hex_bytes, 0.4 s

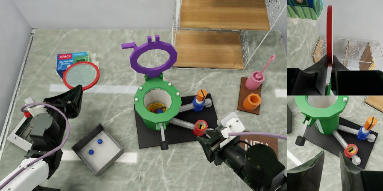R 154 668 190, -54 34 77, 82 0 57, 29. L -237 700 357, 6 15 99, -2 -99 15, 8. Camera 869, -3 90 43, 100 3 0

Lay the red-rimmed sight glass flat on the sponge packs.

800800800800800800A5D96B76E9F481C8AE805FFF
